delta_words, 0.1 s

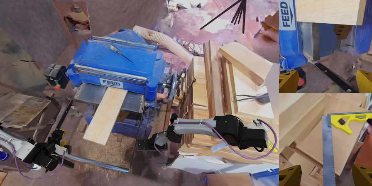R 494 706 237, 71 63 31, 37 4 -93, 57. L -414 928 280, 37 58 73, -12 81 -58, 67. Camera 1894, 2 84 54, 100 -2 0

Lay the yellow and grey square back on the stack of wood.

R up 4 near 1 tipnear 1 ccw 1 tipright 1 open 1 L right 0 tipaway 0 open 1
